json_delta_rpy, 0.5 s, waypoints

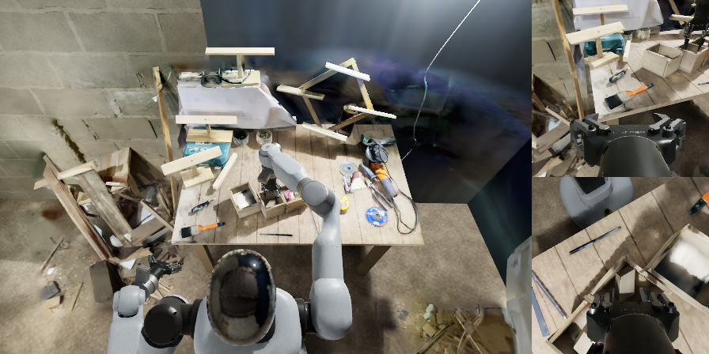R 595 -70 90, -14 -1 -99, 46 88 -8, 49. L 309 347 130, 79 -21 -58, -27 -96 -2, 102. Camera -146 -48 1369, 56 0 -83, 0 -100 0

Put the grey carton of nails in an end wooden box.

{"right": {"position": {"x": -5.1, "y": -1.3, "z": -41.4}, "rotation": {"roll": 0.1, "pitch": 0.0, "yaw": -0.2}, "grip": 0.50}}
